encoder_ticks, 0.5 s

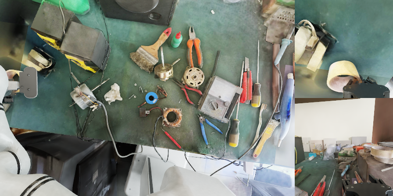R joints -10 122 -55 -104 -103 -61 118, 421 -330 148, 93 24 -27, 25 -97 0, 64. L joints -6 -62 87 41 132 72 -73, 125 753 37, -16 43 -89, -94 -34 0, 10. Camera 235 240 692, 5 0 -100, 31 -95 2
1937,3431,1427,864,877,1358,3386,64,1982,1343,3042,2514,3549,2871,1213,10

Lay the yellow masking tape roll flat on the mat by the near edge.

1937,3431,1427,864,877,1358,3386,64,2003,1406,3017,2739,3534,3105,980,0
